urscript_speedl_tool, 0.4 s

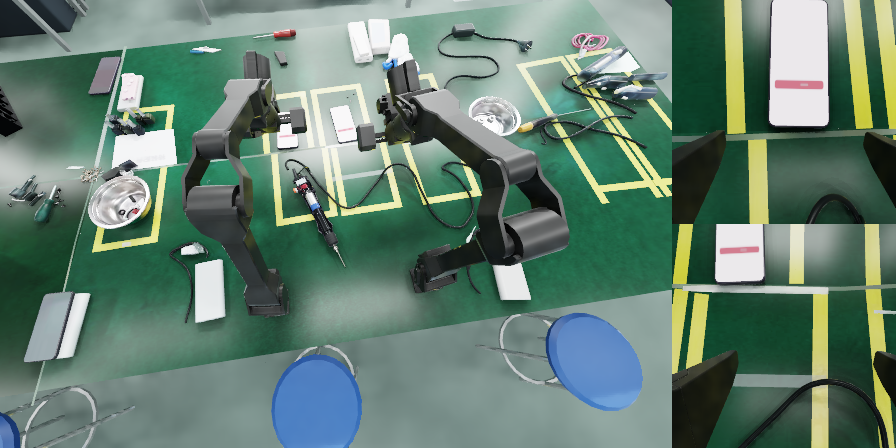R 133 525 439, -9 87 49, 99 0 17, 86. L -182 551 496, -4 89 46, 99 -1 11, 86. Camera 659, -1 94 34, 100 1 0

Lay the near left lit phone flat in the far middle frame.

speedl(in_tool([0.000, 0.000, 0.000, 0.00, 0.00, 0.00]), a=5) # right
rq_move(0) # right
speedl(in_tool([0.004, -0.003, -0.008, 0.00, 0.01, 0.00]), a=5) # left
rq_move(1) # left
